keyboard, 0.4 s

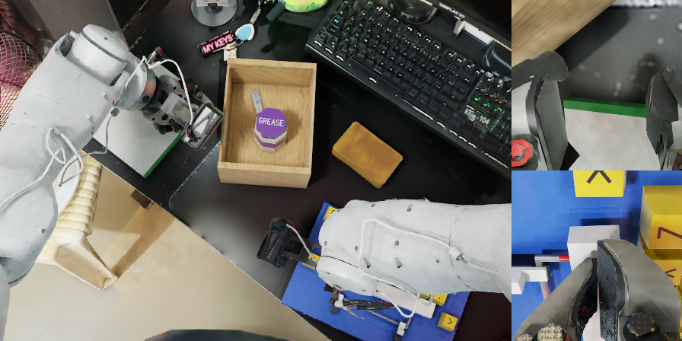R 130 1023 110, 0 100 0, 41 0 91, 0. L -96 1034 369, 56 83 -3, -58 37 -73, 35. Camera 1079, 0 97 26, 100 0 0

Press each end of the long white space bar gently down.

R> d32 r18 s15
